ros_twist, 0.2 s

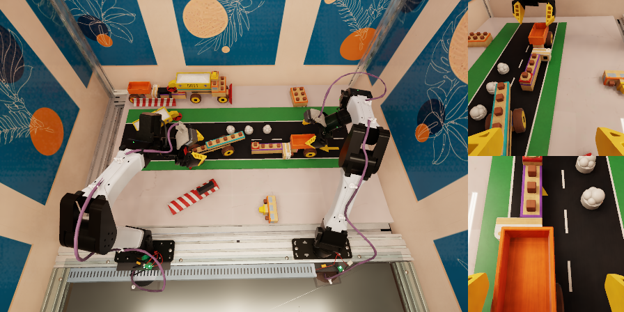R 417 -296 109, 6 71 -70, 100 -1 6, 86. L 292 102 209, 18 -91 -38, -98 -17 -7, 64. Camera -166 -1 943, 50 -1 -87, -1 -100 0

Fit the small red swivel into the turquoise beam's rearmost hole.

right_twist: {linear: {x: -0.002, y: 0.019, z: 0.027}, angular: {x: -0.02, y: 0.00, z: 0.00}}
right_gripper: {position: 0.086}
left_twist: {linear: {x: 0.130, y: 0.003, z: -0.062}, angular: {x: 0.36, y: 0.21, z: 0.21}}
left_gripper: {position: 0.065}
